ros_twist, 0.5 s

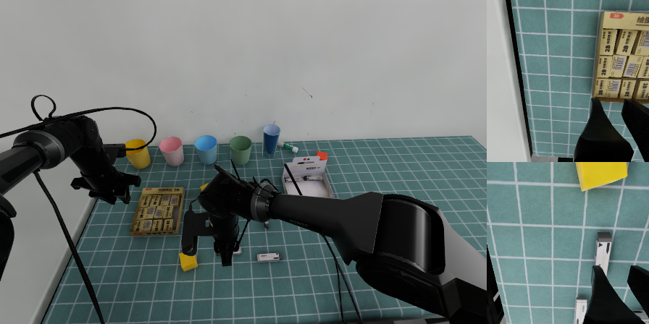R 237 80 58, -1 1 -100, 100 5 -1, 31. L 336 352 122, 0 1 -100, 4 -100 -1, 28. Camera 25 49 603, 66 -3 -75, -3 -100 1

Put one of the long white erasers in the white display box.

right_twist: {linear: {x: -0.001, y: 0.001, z: -0.015}, angular: {x: 0.00, y: 0.00, z: 0.00}}
right_gripper: {position: 0.030}
left_twist: {linear: {x: 0.000, y: 0.000, z: 0.000}, angular: {x: 0.00, y: 0.00, z: 0.00}}
left_gripper: {position: 0.027}
